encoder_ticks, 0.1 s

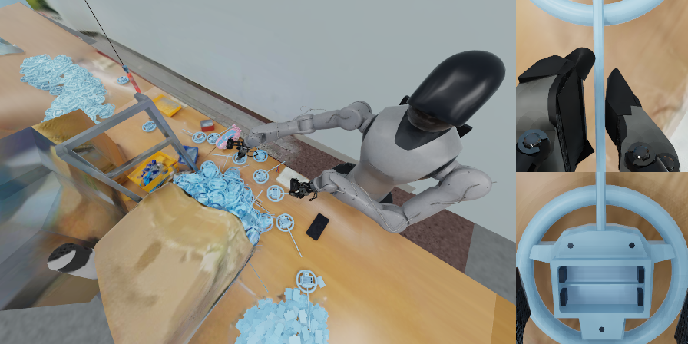R joints -71 -41 100 -64 -45 23 57, 407 -690 48, 34 -37 -87, -75 -67 0, 79. L joints 44 -99 -10 -79 57 36 -48, 355 -241 92, 51 -49 -71, -69 -72 0, 5. Camera 810 -7 1143, -33 -39 -86, -76 65 0
1241,1578,3181,1326,1537,2315,2696,79,2551,924,1929,1150,2700,2452,1501,5

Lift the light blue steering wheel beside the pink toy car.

1249,1568,3173,1343,1533,2308,2681,80,2551,924,1929,1150,2700,2452,1501,0
